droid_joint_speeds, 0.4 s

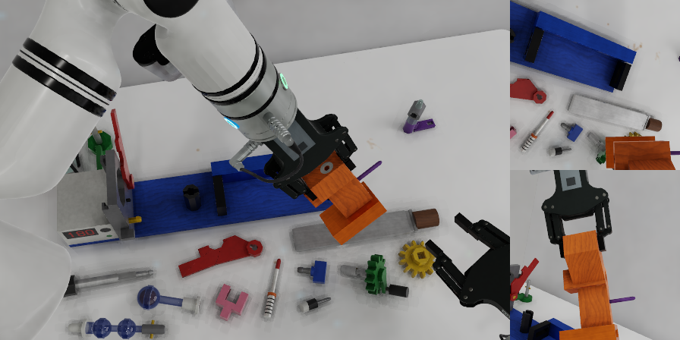R joints -10 80 19 85 -127 -54 -31, 299 -198 177, 86 47 -17, 50 -83 25, 38. L joints -78 -106 -85 -58 112 -96 -69, 368 -60 245, -5 -45 -89, 38 -83 40, 44. Camera 110 55 785, 45 -7 -89, -15 -99 0

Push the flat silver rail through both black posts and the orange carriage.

[-0.33, 0.10, 0.26, 0.61, 0.66, 0.60, -0.43, 0.40, -0.19, 0.12, 0.25, -0.02, 0.19, -0.14, 0.22, 1.00]
